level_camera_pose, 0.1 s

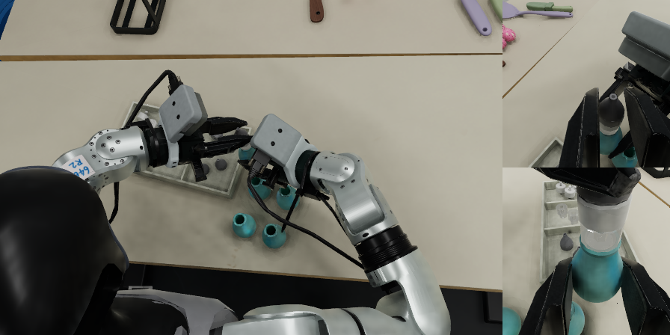R -121 655 296, -82 37 44, 47 1 88, 29. L -119 582 296, 87 39 30, 33 -1 -94, 16. Camera 742, -16 91 38, 98 18 0
R470664324418537544547501588029 L470646324587539530533499406016

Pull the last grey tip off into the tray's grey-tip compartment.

R470664324418537544548501588000 L470641324587539530533499406000
